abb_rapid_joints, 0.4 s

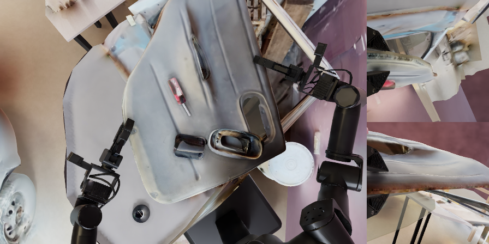R joints -8 -32 -40 -77 -72 73 24, 499 -443 214, 83 51 -23, -1 -41 -91, 33. L joints -48 54 -66 -91 122 17 -16, 559 69 254, 53 -84 -14, -27 -32 91, 30. Camera 411 -59 1321, 4 -3 -100, -55 -84 0
T_ROB_R: MoveAbsJ [-7.7,-32.2,-39.7,-76.8,-72.2,73.2,24.5], vmax, fine, tool0;
T_ROB_R: g_MoveTo 32.8;
T_ROB_L: MoveAbsJ [-48.1,53.5,-65.8,-90.7,122.3,16.6,-15.9], vmax, fine, tool0;
T_ROB_L: g_MoveTo 29.7;

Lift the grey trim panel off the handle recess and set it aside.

T_ROB_R: MoveAbsJ [-6.3,-24.6,-36.5,-88.1,-82.3,73.6,11.0], vmax, fine, tool0;
T_ROB_R: g_MoveTo 0.0;
T_ROB_L: MoveAbsJ [-39.0,67.2,-59.0,-97.0,124.9,16.4,-22.2], vmax, fine, tool0;
T_ROB_L: g_MoveTo 0.0;
